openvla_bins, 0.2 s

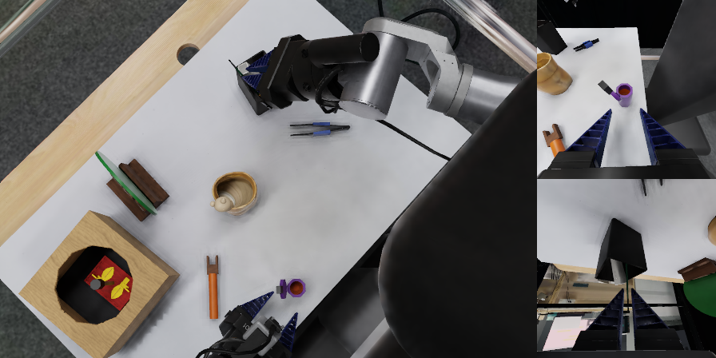R -32 -180 925, -56 -10 82, -38 91 -15, 15. L 24 220 929, 55 -54 64, 76 64 -11, 54. Camera 995, 0 -16 -99

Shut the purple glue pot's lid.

130 128 120 128 128 129 38 128 128 128 128 128 128 134
